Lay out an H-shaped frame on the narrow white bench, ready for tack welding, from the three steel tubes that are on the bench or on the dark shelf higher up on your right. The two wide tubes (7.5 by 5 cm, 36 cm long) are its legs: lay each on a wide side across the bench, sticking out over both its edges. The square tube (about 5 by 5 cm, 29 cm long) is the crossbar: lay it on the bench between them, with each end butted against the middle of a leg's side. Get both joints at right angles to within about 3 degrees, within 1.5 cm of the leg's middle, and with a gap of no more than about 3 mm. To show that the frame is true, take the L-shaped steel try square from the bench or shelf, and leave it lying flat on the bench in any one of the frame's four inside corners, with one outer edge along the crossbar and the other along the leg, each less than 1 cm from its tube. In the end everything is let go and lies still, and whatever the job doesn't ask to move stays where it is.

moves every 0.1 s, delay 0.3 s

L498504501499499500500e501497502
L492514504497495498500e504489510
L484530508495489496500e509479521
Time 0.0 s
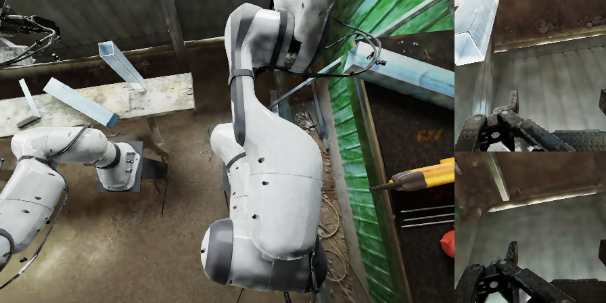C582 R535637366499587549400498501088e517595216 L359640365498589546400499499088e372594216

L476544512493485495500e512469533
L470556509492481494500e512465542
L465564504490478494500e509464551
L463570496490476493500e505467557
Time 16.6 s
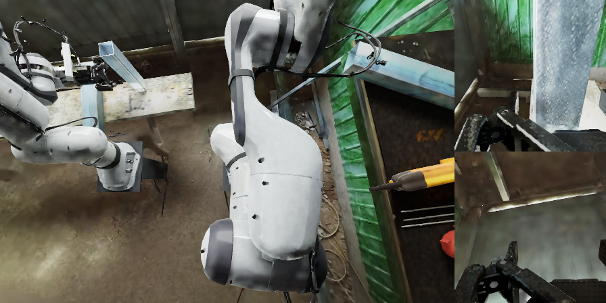C582 R535637366499587549400498501088e517595216 L389701365596517521522499402088e362580318

L507500502
L507499502
L506499501
L503500501
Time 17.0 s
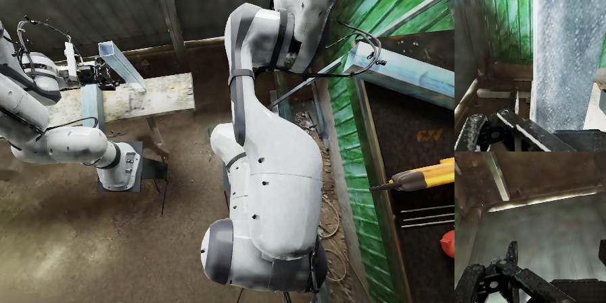C582 R535637366499587549400498501088e517595216 L392701366596517521522499402088e363580318

hold
hold
hold
L500500500500500500460
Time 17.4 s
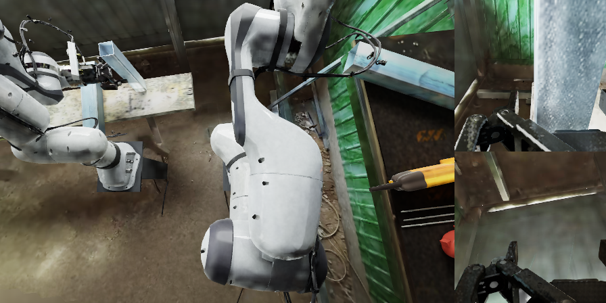C582 R535637366499587549400498501088e517595216 L394701367596517521522499402088e364579318

L500500500500500500460
L500500500500500500460
L500500500500500500460
L500500500500500500460
L500500500500500500460
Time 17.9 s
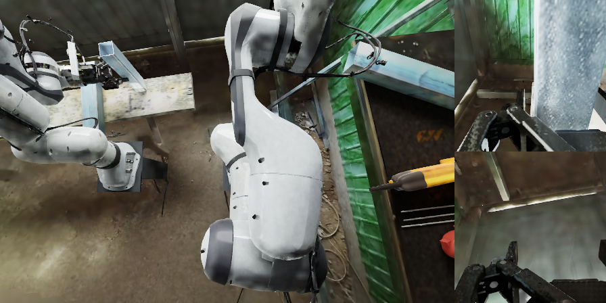C582 R535637366499587549400498501088e517595216 L394701367596517521522499402064e364579318

L500500500500500500460
L500500500500500500460
L499489499500500502490
L498478497499500504490
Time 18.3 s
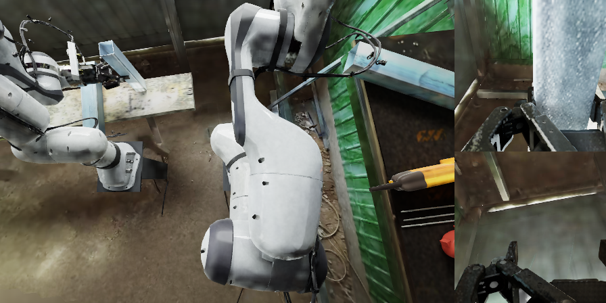C582 R535637366499587549400498501088e517595216 L394701367596517521522499402054e364579317

L498478496498500511490
L498486495498500516490
L499496495497501519490
L500495495496501517490
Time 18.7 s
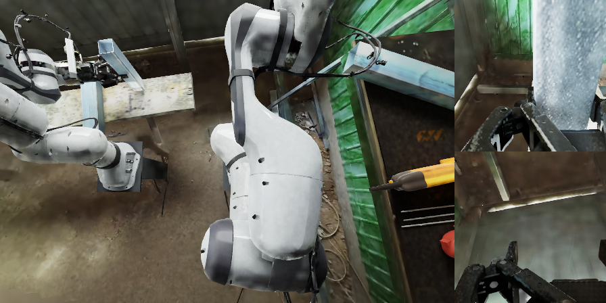C582 R535637366499587549400498501088e517595216 L393697366595524521522499402054e364575309

L498496495496501517490
L498497495497501517490
L499500494497501517490
L498502494497500518490
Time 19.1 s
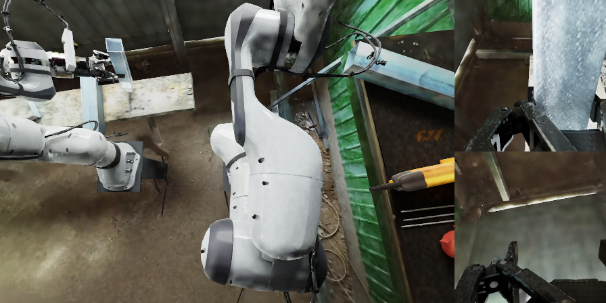C582 R535637366499587549400498501088e517595216 L391696365585550519521501402054e366568285

L497505494496501518490
L497505494496501518490
L497506495496501517490
L496506495497500518490
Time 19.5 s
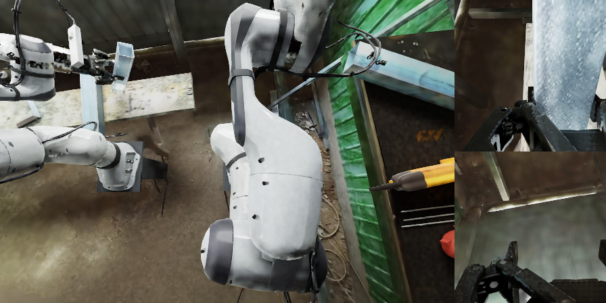C582 R535637366499587549400498501088e517595216 L390698362566574515520502402054e368568269

L496508495497500518490
L496509495497500518490
L496510495497501518490
L494511495497501519490
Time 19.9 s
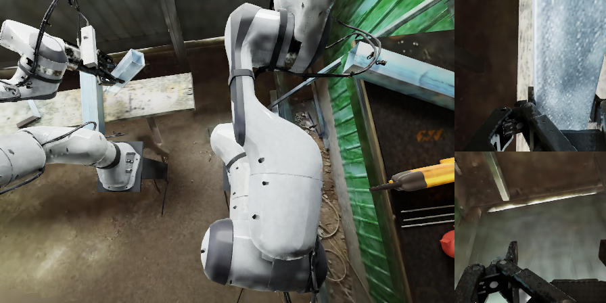C582 R535637366499587549400498501088e517595216 L388701360547588510519501402054e371568264

L494512495496500519490
L494513495496500519490
L496506499498500511490
L496504500499500509490
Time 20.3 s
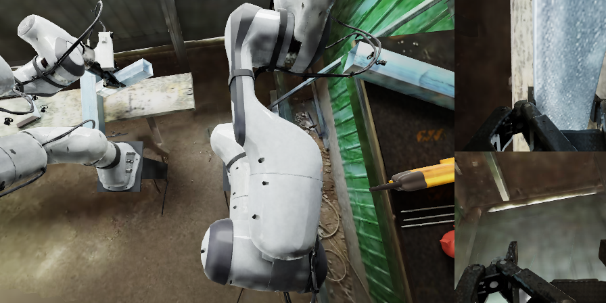C582 R535637366499587549400498501088e517595216 L386706358521598505517501402054e377568264

L495505499499501510490
L497507498498501512490
L499504500499500507490
L496503501499500506490
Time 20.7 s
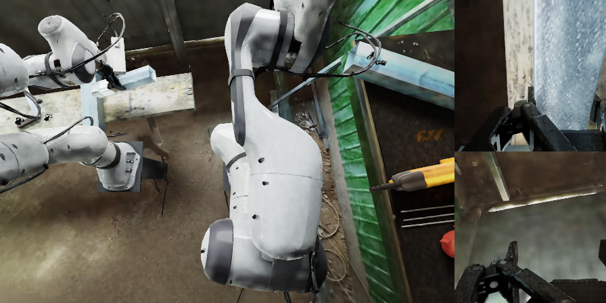C582 R535637366499587549400498501088e517595216 L384710356504600501517501401054e382568267

L496504499499500508490e512501506
L498506498498500510490e513501508
L498504500499500508490
L498500502499500504490
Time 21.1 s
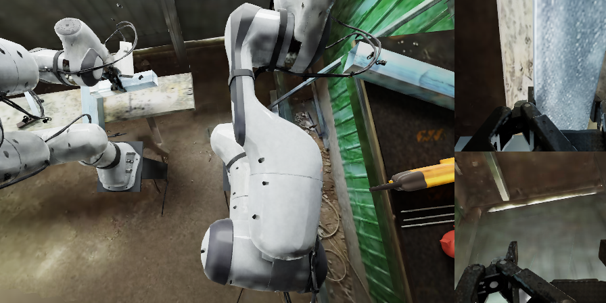C582 R535637366499587549400498501088e517595216 L383712355492600499516501401054e385568270

L498499502
L499498501
hold
hold
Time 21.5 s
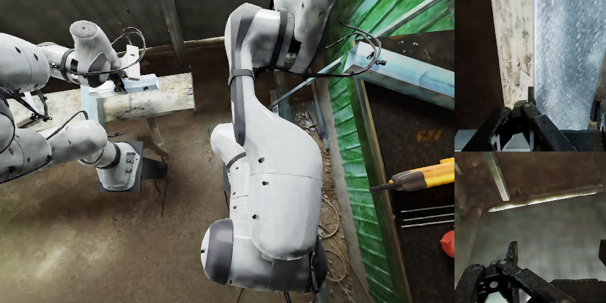C582 R535637366499587549400498501088e517595216 L383714354483599498516501401054e388568272

hold
L499498501
hold
hold
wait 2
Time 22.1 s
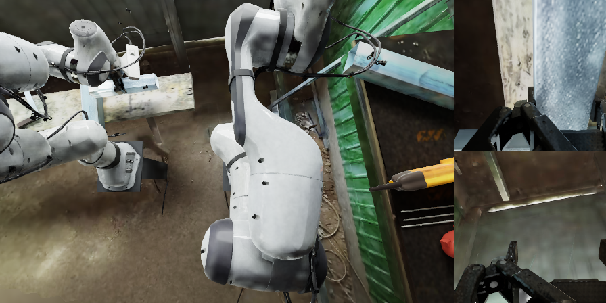C582 R535637366499587549400498501088e517595216 L383714354483599498516500401054e388568272

L501511500
L501522500
L501532501
L500529502
L500521503
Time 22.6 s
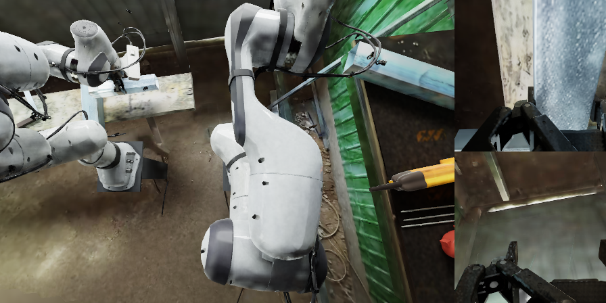C582 R535637366499587549400498501088e517595216 L383716354483598497516500401054e387568275

L501516502
L501514501
L501513500
L501509501
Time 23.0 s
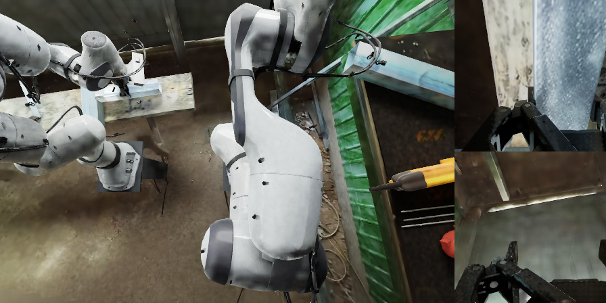C582 R535637366499587549400498501088e517595216 L382726354483598497516500401054e381569291

L499504501
L497502500
L496502499
L496504498
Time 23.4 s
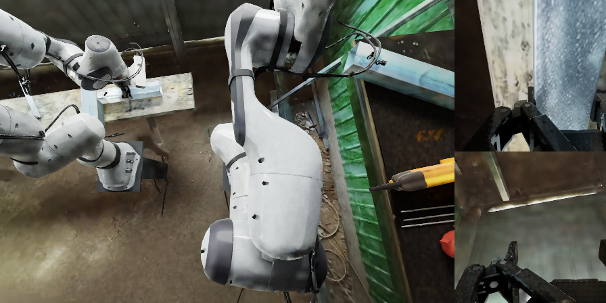C582 R535637366499587549400498501088e517595216 L381731354482598497516500401054e375570298

L495506498
L497505498
L500502500
L501501499
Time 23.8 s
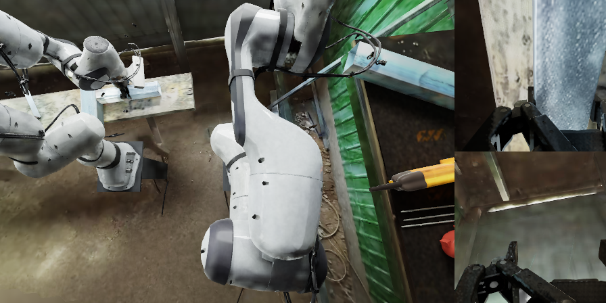C582 R535637366499587549400498501088e517595216 L380731354482598498516501401054e374571299

L501501499
L501501499
L501501499
L501501499
L501501499
L501501499
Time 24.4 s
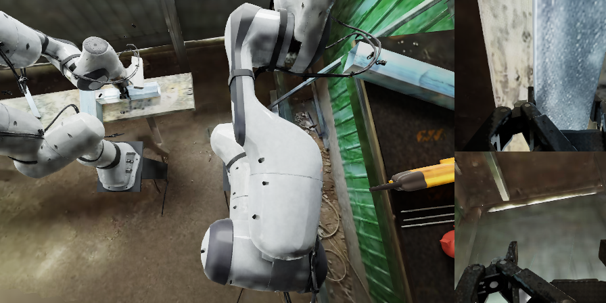C582 R535637366499587549400498501088e517595216 L379732354483598498516501401054e373571300

L501501499
L501501499
L501501499
L501501499
L501501499
L501501499500500500534
L501501499500500500534
L501501499500500500534
L501500500500500500526
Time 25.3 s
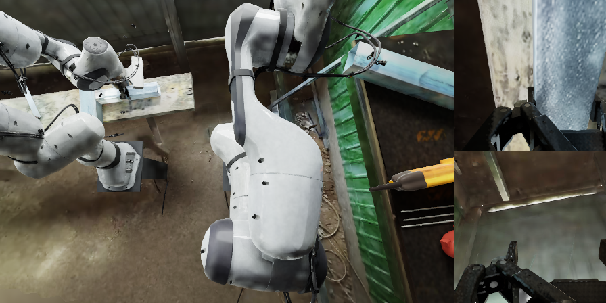C582 R535637366499587549400498501088e517595216 L379732354483598498516501401054e373571300

L500499501501500500517
L500499500500500500507
L500486500
L500472499
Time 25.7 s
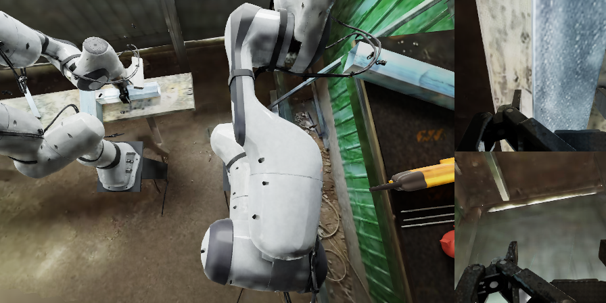C582 R535637366499587549400498501088e517595216 L379732354483599497516500401084e373571300

L499461498e548491433
L502459497e536496432
L503476499
L500494499
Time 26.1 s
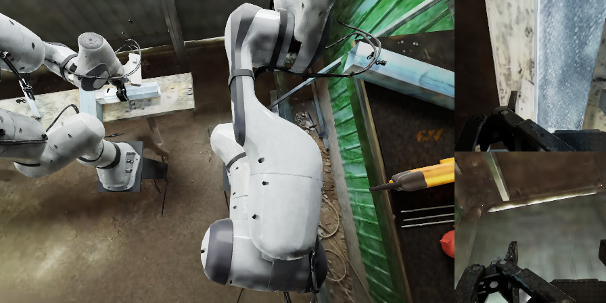C582 R535637366499587549400498501088e517595216 L378724354482598498516501401087e381569289

L500506499
L500502501
L500498501
hold
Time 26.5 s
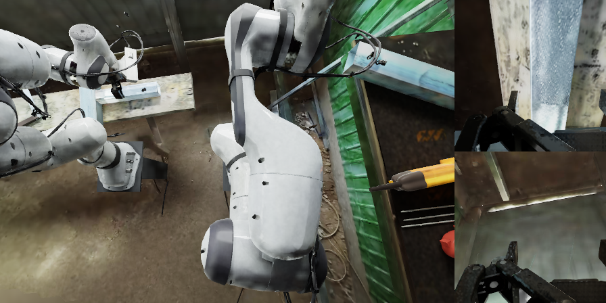C582 R535637366499587549400498501088e517595216 L379718354483598497516500401087e389568276

hold
Le500500500
L499500501500502500500e500500500
L497500502500504500500e499500501
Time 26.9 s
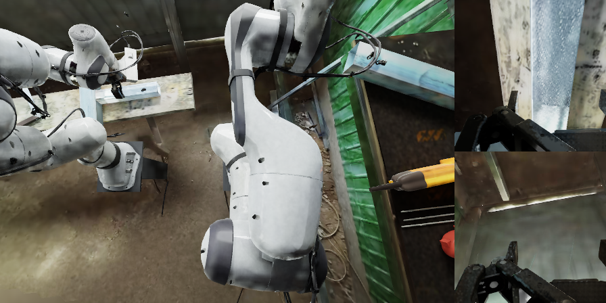C582 R535637366499587549400498501088e517595216 L379718354483598497516500401087e388568277

L495499504500505500500e498500503
L492499505499506500500e497500505
L491500506498508499500e497500507
L490500507498510499500e496500509
L488500508498511500500e495500509
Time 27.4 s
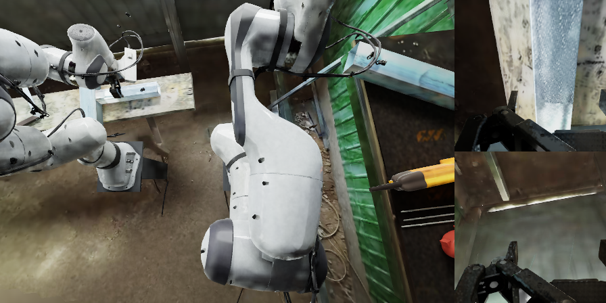C582 R535637366499587549400498501088e517595216 L377717355483598498509500400087e388568277

L486500508498512500500e494500508
L484500509497514499500e493500510
L482500509497515499500e493500510
L481499509498515500500e493500509
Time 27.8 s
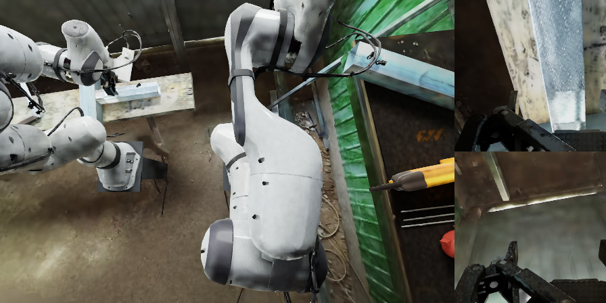C582 R535637366499587549400498501088e517595216 L373717358482598498493496400087e386568280

L479499509498516500500e492500509
L477500509497518500500e490500510
L474500509496518500500e489500512
L473500508496519500500e488500511
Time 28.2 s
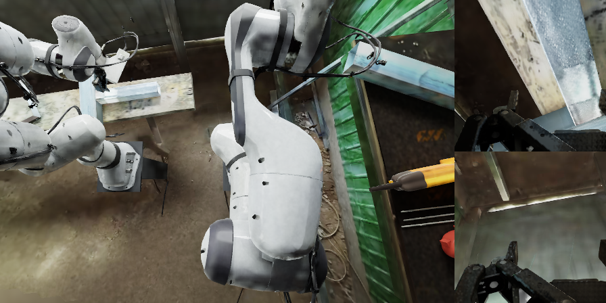C582 R535637366499587549400498501088e517595216 L366716361482598498473493404087e384568283

L471500507496520500500e489501510
L470500506496520500500e488501509
L468501506496520500500e487501510
L467501504496520500500e486501509
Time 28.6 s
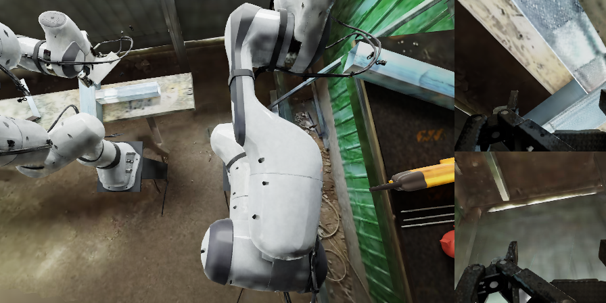C582 R535637366499587549400498501088e517595216 L355716364481598497447488416087e380568286

L465501502496521500500e486501508
L464501501495522501500e486502507
L463501500495522501500e485502507
L462502498495521501500e484502507
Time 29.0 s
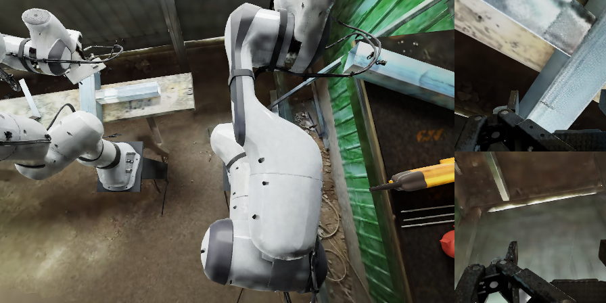C582 R535637366499587549400498501088e517595216 L341716366480598497425482437087e375568290

L461502495494521500500e485502506
L461502493494522501500e485502505
L461502492494522500500e485503504
L461502490494521501500e484503503
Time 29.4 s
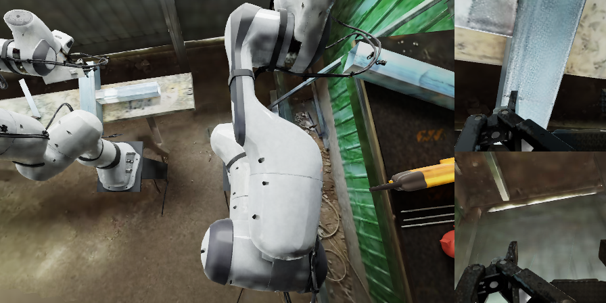C582 R535637366499587549400498501088e517595216 L325716364477597496409477466087e369569292

L461503488493521500500e484503503
L462503487493521500500e483503502
L463503485493520500500e483503501
L464503483493520500500e484503499
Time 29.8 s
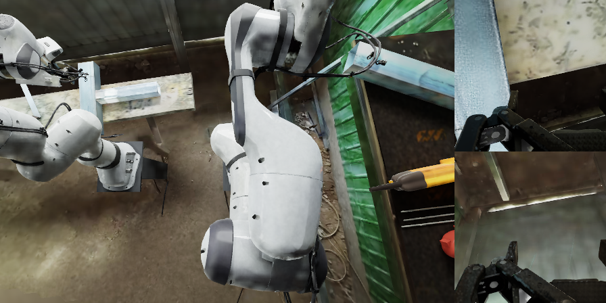C582 R535637366499587549400498501088e517595216 L309716360474596494403474499087e363570293

L466504482493520500500e485503499
L468504482493519500500e485504499
L468504480493518500500e486504499
L470504479493518499500e487504498
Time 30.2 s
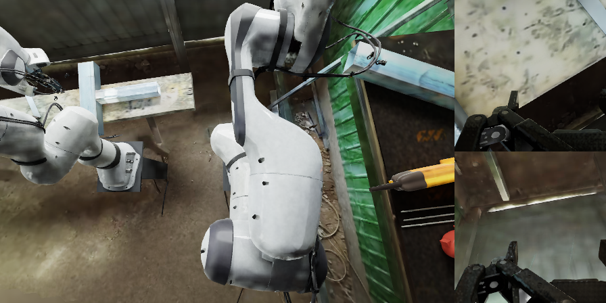C582 R535637366499587549400498501088e517595216 L293717352472596491408476531087e356571293

L472504479493517499500e487504498
L474504479493516499500e487503497
L476503480493515499500e488503497
L477503480494513499500e489503497
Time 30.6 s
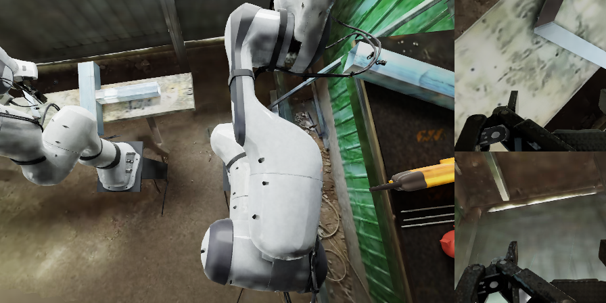C582 R535637366499587549400498501088e517595216 L280718343470594488420482557087e351573292

L480503480494513499500e490503497
L483504482495512498500e491503497
L485504483495510498500e491503497
L486503485496510499500e492503497
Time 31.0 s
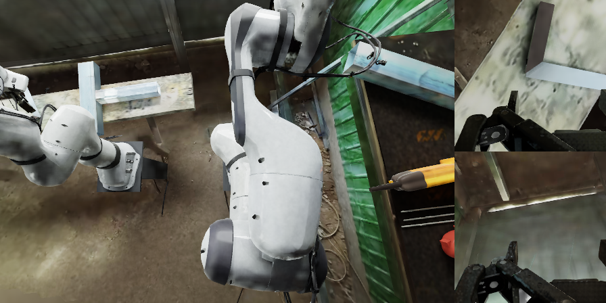C582 R535637366499587549400498501088e517595216 L270719333468593485434490574087e347574290

L488503487496509499500e493502498
L491503489497507499500e494502498
L492503491498505499500e495502499
L495502494498504499500e496501499
